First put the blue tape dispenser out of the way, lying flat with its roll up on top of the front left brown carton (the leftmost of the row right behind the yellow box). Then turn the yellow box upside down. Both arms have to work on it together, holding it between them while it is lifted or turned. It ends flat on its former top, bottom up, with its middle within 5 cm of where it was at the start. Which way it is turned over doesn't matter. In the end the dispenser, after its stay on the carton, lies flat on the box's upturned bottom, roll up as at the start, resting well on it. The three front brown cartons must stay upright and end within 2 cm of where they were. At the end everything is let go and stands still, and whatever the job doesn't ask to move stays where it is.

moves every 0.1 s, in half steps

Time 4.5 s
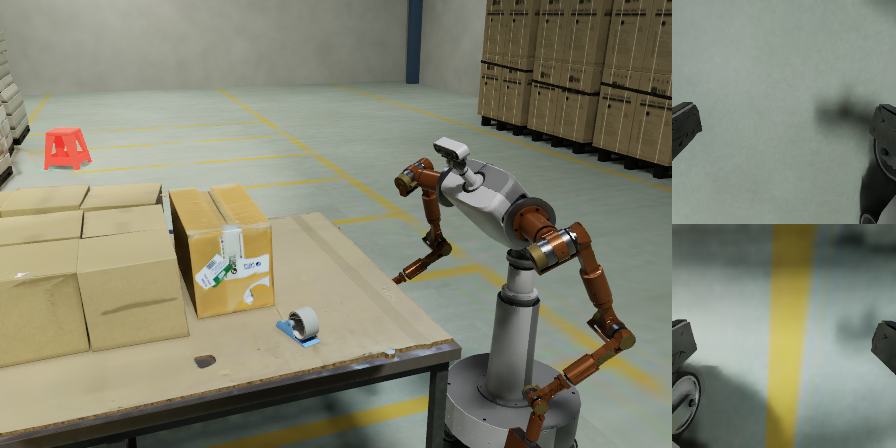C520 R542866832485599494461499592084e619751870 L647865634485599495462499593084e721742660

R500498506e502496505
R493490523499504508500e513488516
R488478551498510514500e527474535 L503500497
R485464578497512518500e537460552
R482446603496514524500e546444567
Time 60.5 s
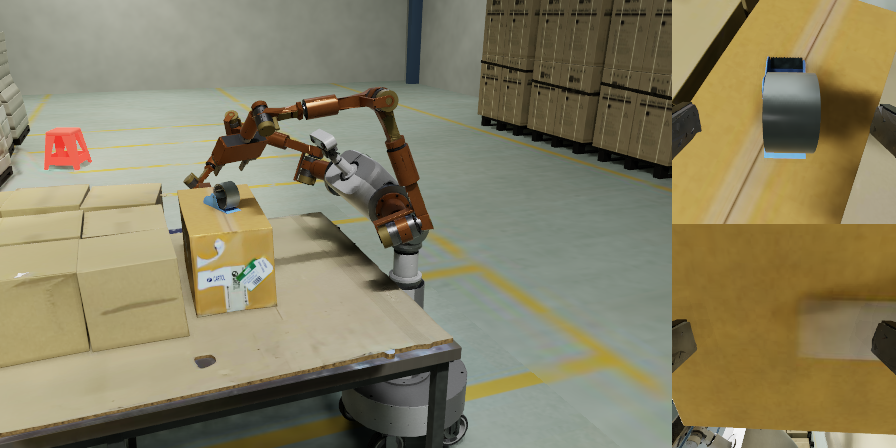C520 R379686792531500405500600500084e384632920 L413623713456576548574500567084e527563692

L507490494
hold
hold
hold
hold
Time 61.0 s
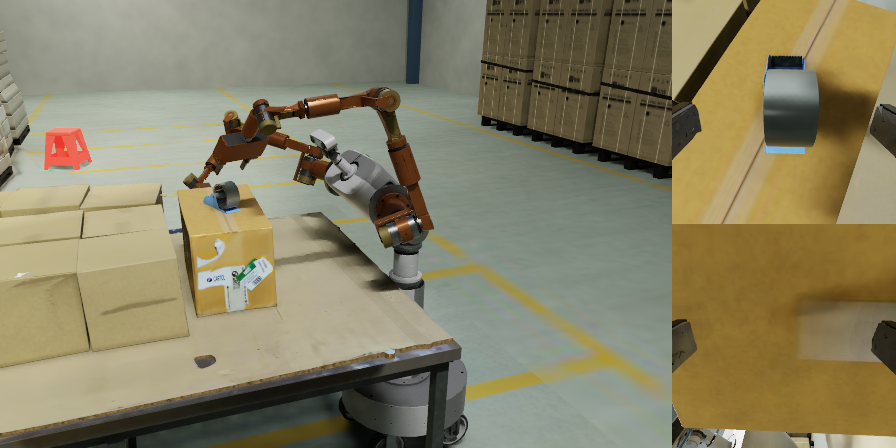C520 R379686792532500405500600500084e384632919 L413622712456576548574500567084e528562691

hold
hold
hold
hold
hold
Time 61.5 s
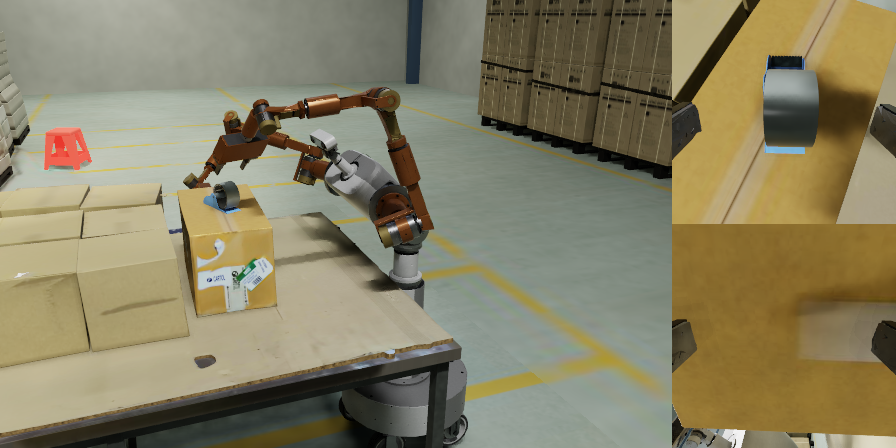C520 R379686792532500405500600500084e384632919 L413622712456576548574500567084e528562691

hold
hold
hold
hold
hold
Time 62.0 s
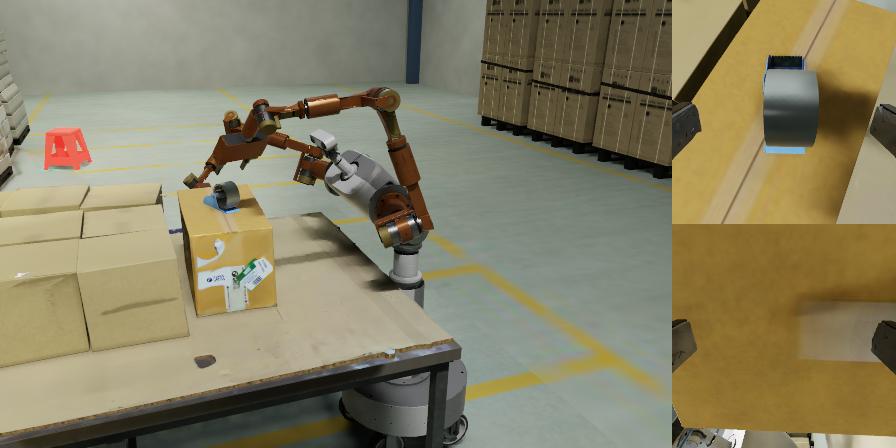C520 R379686792532500405500600500084e384632919 L413622712456576548574500567084e528562691

done
